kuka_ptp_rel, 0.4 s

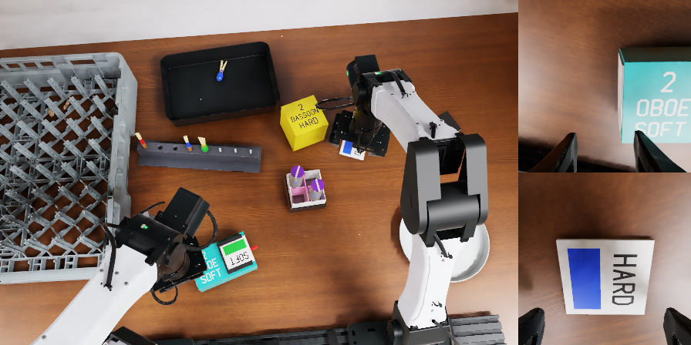R joints 4 124 91 -57 0 26, 406 -224 31, 1 0 -100, -36 -93 0, 73. L joints -30 71 45 -65 -1 -49, 152 157 92, -1 1 -100, 31 -95 -2, 36. Camera 21 11 915, 36 -2 -93, -8 -100 -1

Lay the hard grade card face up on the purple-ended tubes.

R: PTP_REL {A1 0.02, A2 0.97, A3 -1.21, A4 2.18, A5 0.00, A6 0.02}
R: GRIP(74.5)
L: GRIP(34.6)
